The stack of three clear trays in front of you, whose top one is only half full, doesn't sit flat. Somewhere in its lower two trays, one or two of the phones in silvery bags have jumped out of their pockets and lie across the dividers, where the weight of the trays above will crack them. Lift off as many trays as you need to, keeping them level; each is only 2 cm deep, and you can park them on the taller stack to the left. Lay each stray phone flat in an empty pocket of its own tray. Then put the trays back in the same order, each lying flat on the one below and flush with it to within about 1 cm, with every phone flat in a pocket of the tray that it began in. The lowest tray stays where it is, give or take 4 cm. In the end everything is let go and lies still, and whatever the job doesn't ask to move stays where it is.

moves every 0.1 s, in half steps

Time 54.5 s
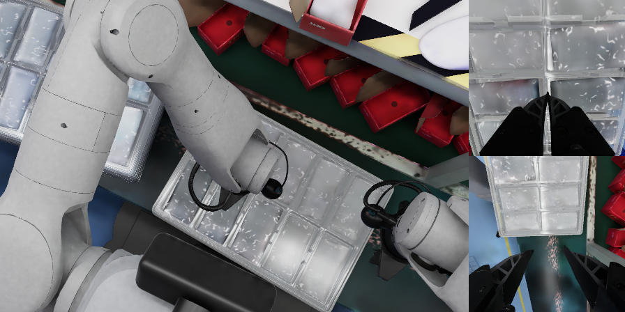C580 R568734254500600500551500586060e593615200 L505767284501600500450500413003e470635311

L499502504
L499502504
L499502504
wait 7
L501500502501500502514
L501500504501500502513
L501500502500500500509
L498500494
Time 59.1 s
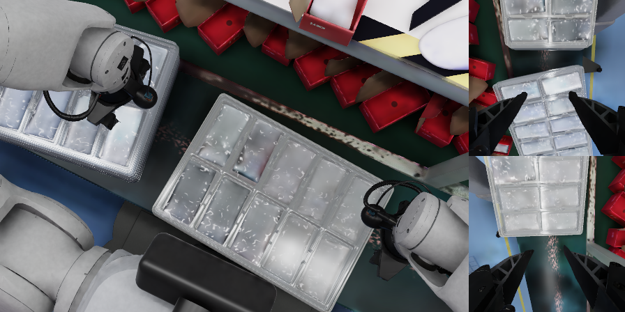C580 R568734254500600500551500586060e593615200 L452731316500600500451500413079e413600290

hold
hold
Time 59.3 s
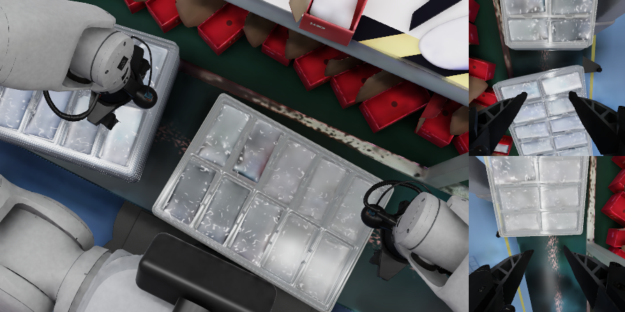C580 R568734254500600500551500586060e593615200 L452731316500600500451500413079e413600290

done
